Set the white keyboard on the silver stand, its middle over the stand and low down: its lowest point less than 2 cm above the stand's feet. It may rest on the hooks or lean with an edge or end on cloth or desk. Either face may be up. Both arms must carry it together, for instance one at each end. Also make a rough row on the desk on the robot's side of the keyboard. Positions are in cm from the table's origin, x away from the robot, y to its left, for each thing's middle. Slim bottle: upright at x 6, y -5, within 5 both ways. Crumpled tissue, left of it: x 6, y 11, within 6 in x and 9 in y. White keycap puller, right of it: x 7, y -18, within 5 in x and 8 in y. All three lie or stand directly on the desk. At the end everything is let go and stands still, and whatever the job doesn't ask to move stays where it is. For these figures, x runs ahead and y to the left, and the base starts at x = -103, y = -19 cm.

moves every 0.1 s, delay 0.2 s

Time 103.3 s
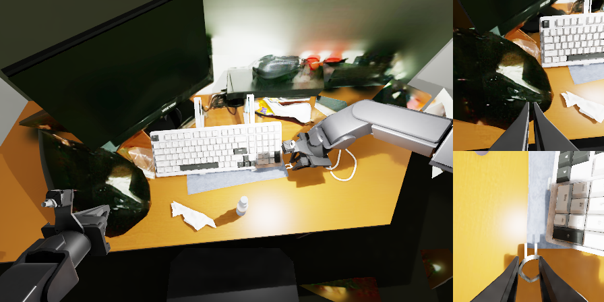C560 R547640317465593495487501599022e616557281 L431614282501564577600499500005e370557217

R486499463499512503500
R487501467501513502500
R489500471500509503500
R491506473500508502500
R494511481501510501500
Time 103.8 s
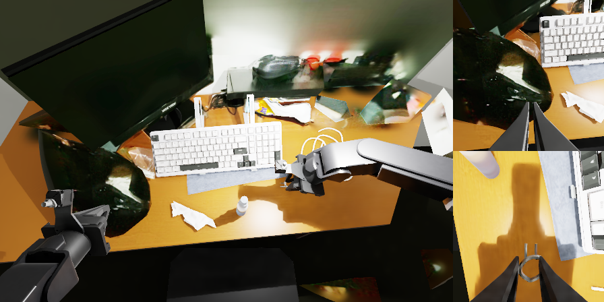C560 R540643300463593501508502600023e620565269 L431614282501564577600499500005e370557217

R494513477500508501500
R494512483500506501500
R494509490500504501500
R495508495501504501500
R494507495501503502500
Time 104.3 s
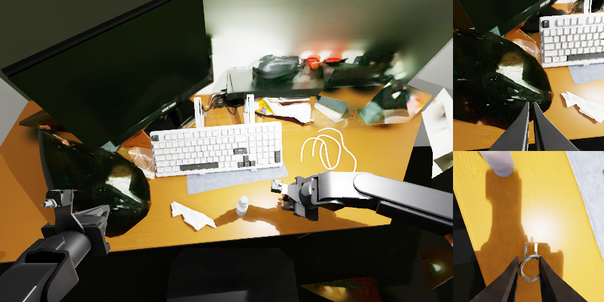C560 R540651292465593507523501597022e621571262 L431614282501564577600499500005e370557217

R496505496
R499505501
R500506503
R500507503
R501508502
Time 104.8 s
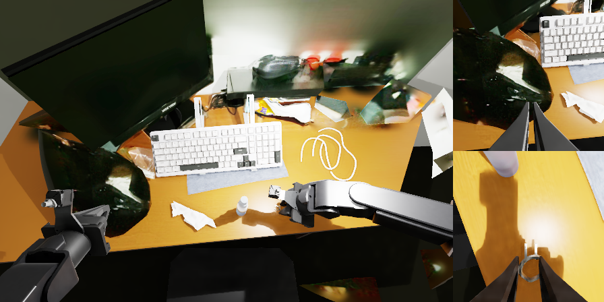C560 R538654290463592509525500597022e620573260 L431614282501564577600499500005e370557217

R500508501
R500506500
R500503499
hold
hold
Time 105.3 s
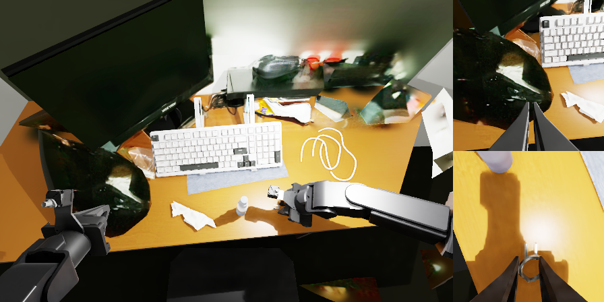C560 R538657291463592510526500597023e619574260 L431614282501564577600499500005e370557217

hold
R500501500500500500527
R500501500500501500527
R500500500500500500517
hold
hold
